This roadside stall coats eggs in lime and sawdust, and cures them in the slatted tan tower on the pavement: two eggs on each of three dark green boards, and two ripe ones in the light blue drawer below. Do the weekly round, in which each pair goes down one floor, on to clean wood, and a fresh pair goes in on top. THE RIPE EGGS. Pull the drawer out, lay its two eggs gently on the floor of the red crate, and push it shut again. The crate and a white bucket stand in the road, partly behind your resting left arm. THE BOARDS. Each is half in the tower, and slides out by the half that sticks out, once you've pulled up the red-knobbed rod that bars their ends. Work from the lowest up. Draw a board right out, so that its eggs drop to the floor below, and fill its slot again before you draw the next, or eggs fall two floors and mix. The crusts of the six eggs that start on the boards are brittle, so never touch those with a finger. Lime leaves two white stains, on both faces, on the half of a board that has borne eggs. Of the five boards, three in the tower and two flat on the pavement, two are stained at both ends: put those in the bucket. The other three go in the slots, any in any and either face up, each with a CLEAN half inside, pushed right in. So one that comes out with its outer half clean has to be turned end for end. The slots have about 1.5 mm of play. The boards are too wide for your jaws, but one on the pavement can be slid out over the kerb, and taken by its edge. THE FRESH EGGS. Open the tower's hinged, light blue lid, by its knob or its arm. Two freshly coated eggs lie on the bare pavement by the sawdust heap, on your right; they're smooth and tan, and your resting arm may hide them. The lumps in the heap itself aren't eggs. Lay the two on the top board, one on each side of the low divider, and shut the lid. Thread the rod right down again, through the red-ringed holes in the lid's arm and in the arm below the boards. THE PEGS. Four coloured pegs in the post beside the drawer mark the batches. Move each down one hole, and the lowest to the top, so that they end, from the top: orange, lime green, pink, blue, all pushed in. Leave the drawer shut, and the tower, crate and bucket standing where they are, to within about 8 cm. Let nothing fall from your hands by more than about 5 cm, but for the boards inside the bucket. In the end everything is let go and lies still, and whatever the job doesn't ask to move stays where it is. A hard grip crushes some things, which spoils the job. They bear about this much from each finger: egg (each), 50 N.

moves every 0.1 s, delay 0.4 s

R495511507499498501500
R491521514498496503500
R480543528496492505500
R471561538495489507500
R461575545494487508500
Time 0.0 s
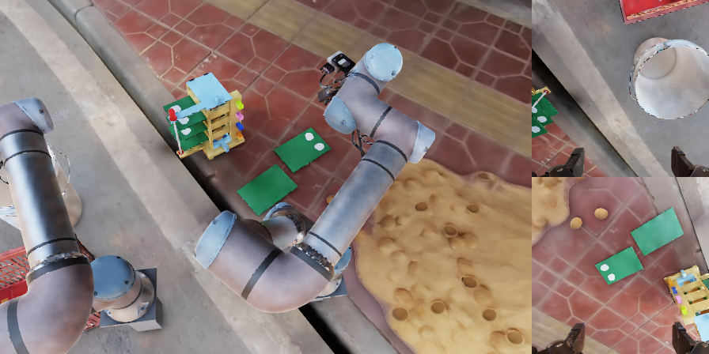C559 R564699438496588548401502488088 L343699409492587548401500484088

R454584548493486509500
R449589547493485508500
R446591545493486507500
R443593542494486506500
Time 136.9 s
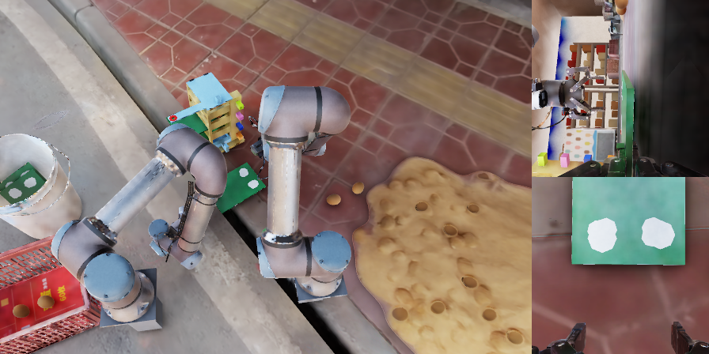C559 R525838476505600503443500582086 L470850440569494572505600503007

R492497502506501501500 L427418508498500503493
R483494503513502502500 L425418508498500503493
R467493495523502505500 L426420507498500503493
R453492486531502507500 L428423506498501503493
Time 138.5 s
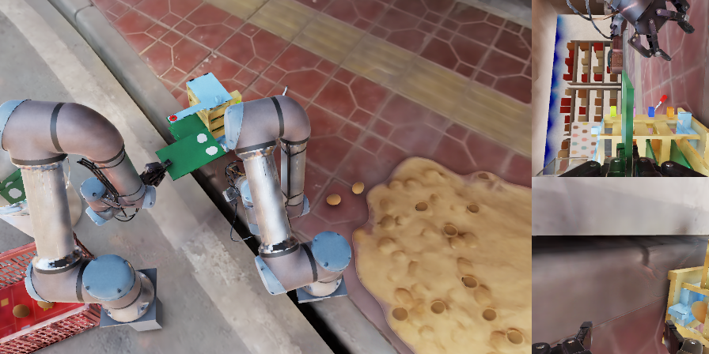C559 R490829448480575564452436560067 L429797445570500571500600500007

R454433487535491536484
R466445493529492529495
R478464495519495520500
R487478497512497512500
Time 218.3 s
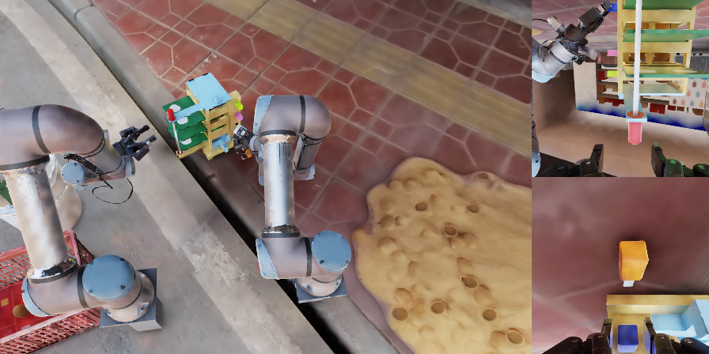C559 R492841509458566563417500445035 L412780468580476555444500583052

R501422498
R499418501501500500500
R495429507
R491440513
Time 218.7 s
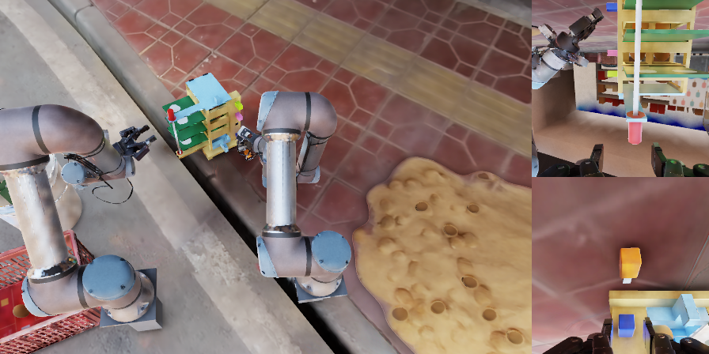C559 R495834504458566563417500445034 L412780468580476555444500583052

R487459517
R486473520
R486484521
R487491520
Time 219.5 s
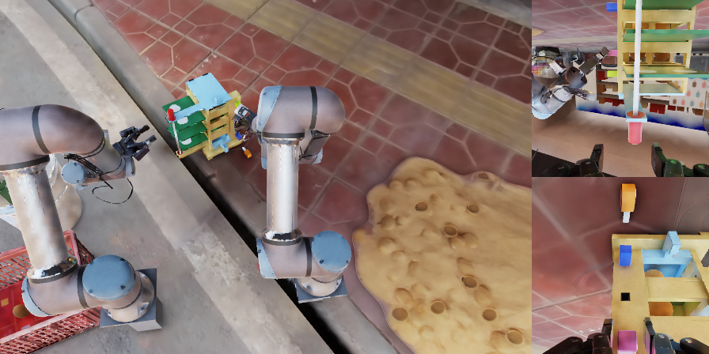C559 R492808509458565563417500445034 L412780468580476555444500583052

hold
hold
R500500499500501500466
R500500499500501500466
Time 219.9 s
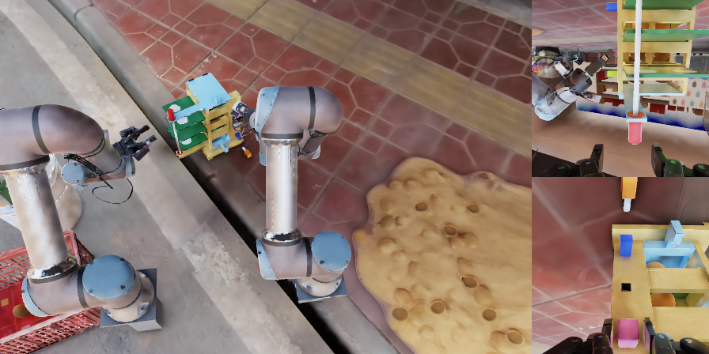C559 R490807512458565564417500445034 L412780468580476555444500583052

R500500499500500500466
hold
R500500499500500500478
R500500499500500500480
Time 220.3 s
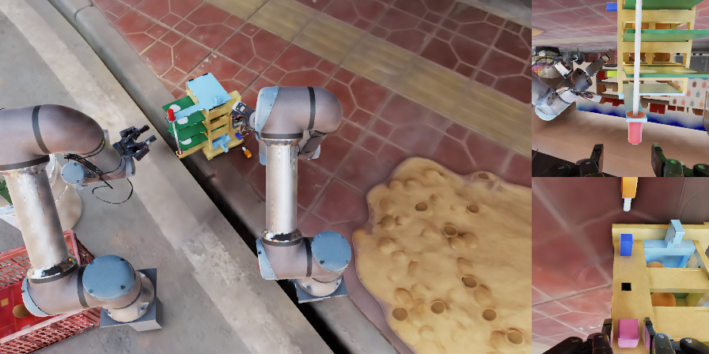C559 R490807513458565564416500445034 L412780468580476555444500583052

R500500500500500501480
R502500497500500501480
R504499494
R507499490
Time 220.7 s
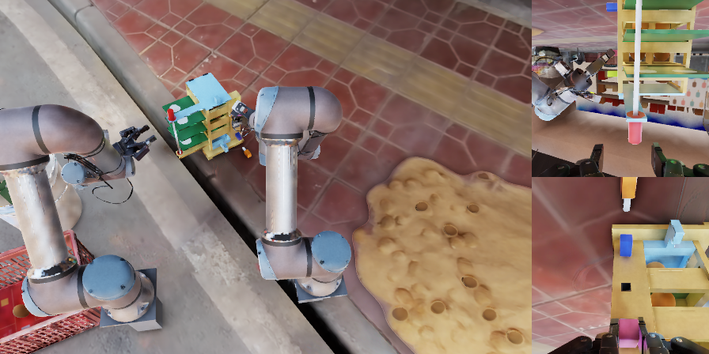C559 R490807512459565564416500445021 L412780468580476555444500583052

R509499487
R510499485
R511498484
R513498481
R515498479
R514505481
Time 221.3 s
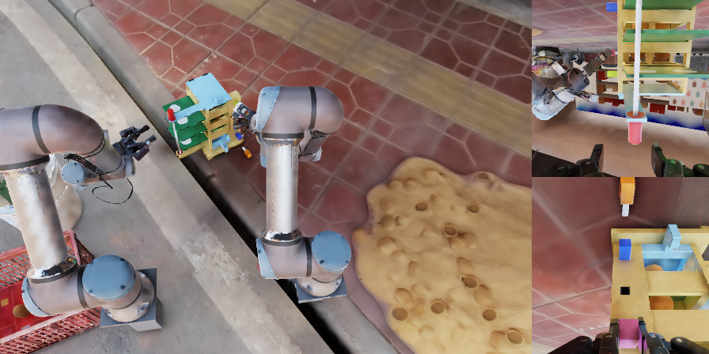C559 R491807510458565564416500445021 L412780468580476555444500583052

R512512484
R508527489
R505542494
R501548499
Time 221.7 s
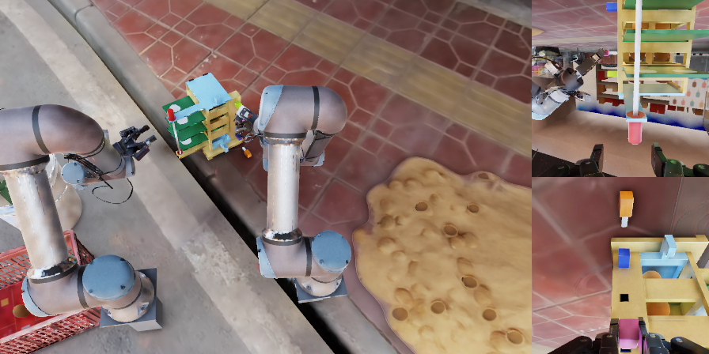C559 R494807505458565564416499445021 L412780468580476555444500583052

R499548502
R496537507
R493527511
R494516510
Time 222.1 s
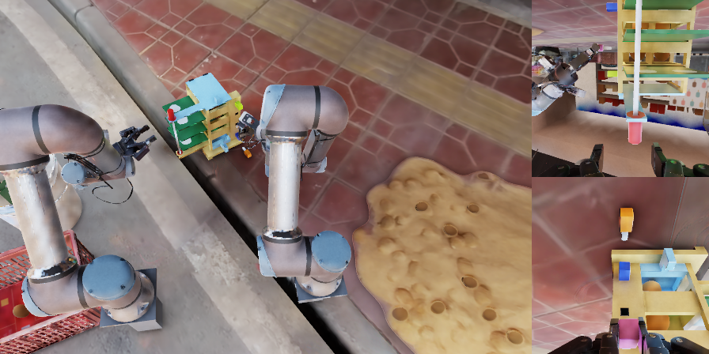C559 R496813502458565564416499445021 L412780468580476555444500583052

R495509508
R497504505
R499502503
R500501502
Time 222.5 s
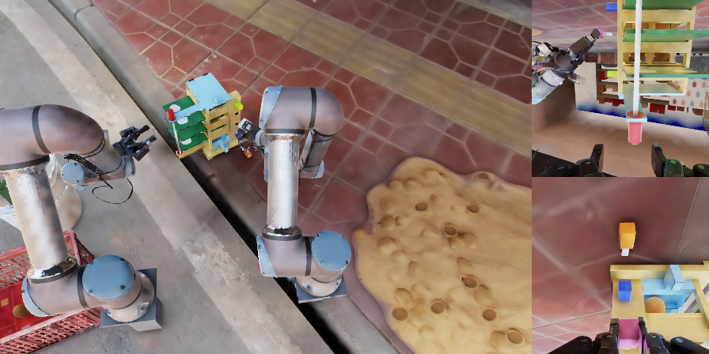C559 R496822503458565564416499445021 L412780468580476555444500583052

hold
hold
hold
hold
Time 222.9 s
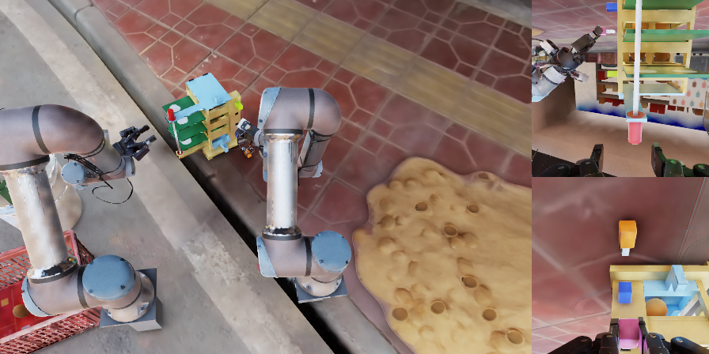C559 R495824505458564564416500445021 L412780468580476555444500583052

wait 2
R499500499499500499490
R499500499498499498490
R498499502498499498490
R497498504
R496498507
R495498508
R493498511
R492498513
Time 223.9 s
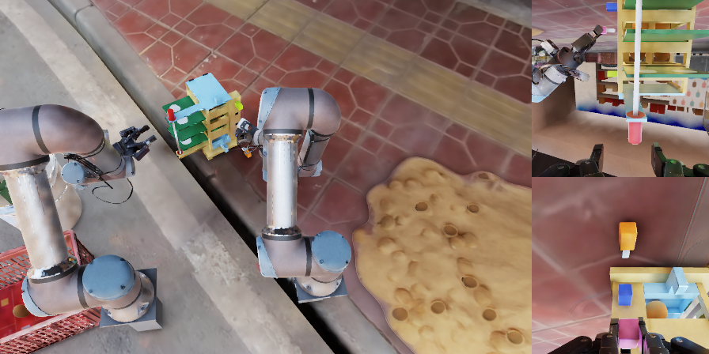C559 R495824505459566563416500445021 L412780468580476555444500583052

R491498515
R490499515
R490500514
R491500513
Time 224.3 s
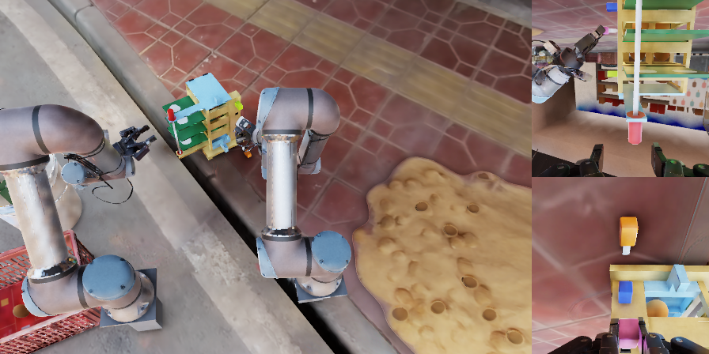C559 R494824507459567562417500445021 L412780468580476555444500583052

R493500509
R496500506
R497500503
R499500502
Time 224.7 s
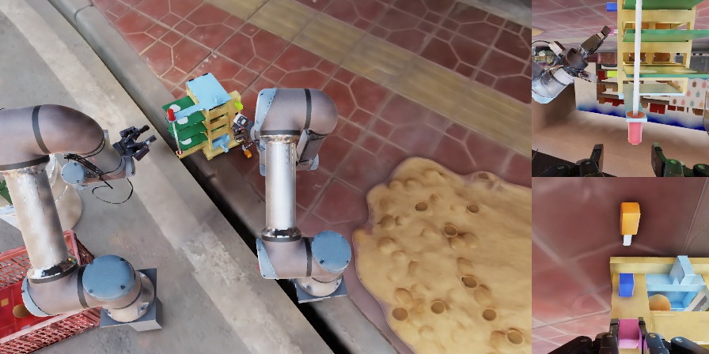C559 R491824510459567562417500445021 L412780468580476555444500583052

hold
hold
hold
hold
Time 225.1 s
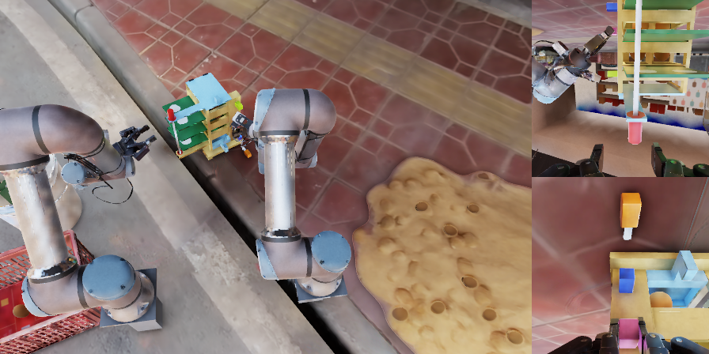C559 R490824512459567562417500445021 L412780468580476555444500583052

R500500500500500500514
R500500500500500500514
R505500492500500500514
R510500485500500500514
R516497475500500500512
R521492469
